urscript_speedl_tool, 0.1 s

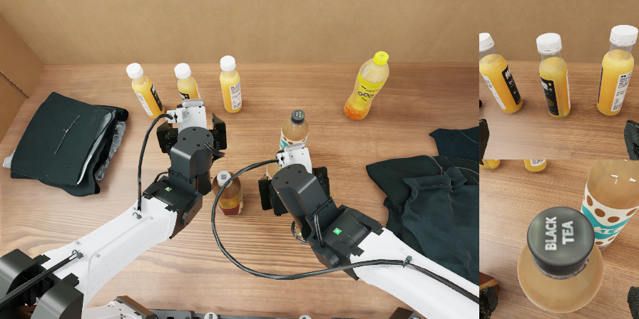R 66 597 255, -16 64 75, 98 0 21, 91. L -137 545 371, -16 29 95, 99 10 13, 91. Camera 752, -5 89 45, 100 6 0

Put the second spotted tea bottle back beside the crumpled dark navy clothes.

speedl(in_tool([0.006, -0.005, 0.000, 0.00, 0.00, 0.00]), a=5) # right
rq_move(0) # right
speedl(in_tool([0.000, 0.000, 0.000, 0.00, 0.00, 0.00]), a=5) # left
rq_move(0) # left
